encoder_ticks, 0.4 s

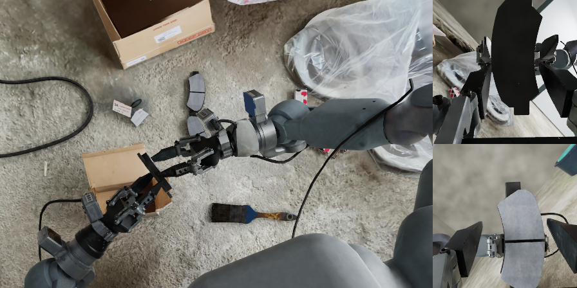R joints -20 54 -70 69 100 13 -67, 341 66 312, 0 98 18, 66 13 -74, 66. L joints 76 -56 -10 -78 -62 4 70, 323 78 289, 38 -91 17, -66 -13 74, 47. Camera 108 32 1445, 20 -8 -98, -36 -93 0
1818,2665,1251,2836,3190,2192,1291,66,2916,1410,1932,1166,1344,2097,2847,47

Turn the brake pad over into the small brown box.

1817,2658,1248,2830,3189,2191,1282,68,2916,1409,1932,1164,1344,2097,2847,2
